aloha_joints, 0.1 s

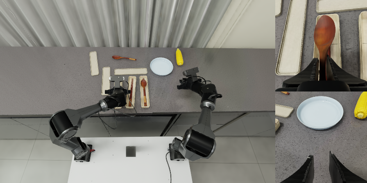R joints -26 73 -57 52 50 -71, 345 -307 136, 73 28 -62, 35 -94 0, 16. L joints -51 91 -64 51 57 -79, 330 81 69, 69 16 -71, 6 -98 -16, 9. Camera -134 -23 826, 51 -2 -86, -1 -100 2
[-0.888, 1.588, -1.121, 0.892, 0.989, -1.382, 0.09, -0.449, 1.278, -0.988, 0.899, 0.875, -1.239, 0.17]

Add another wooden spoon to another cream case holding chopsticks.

[-0.894, 1.672, -1.101, 1.019, 0.997, -1.429, 0.00, -0.449, 1.278, -0.988, 0.899, 0.875, -1.239, 0.16]
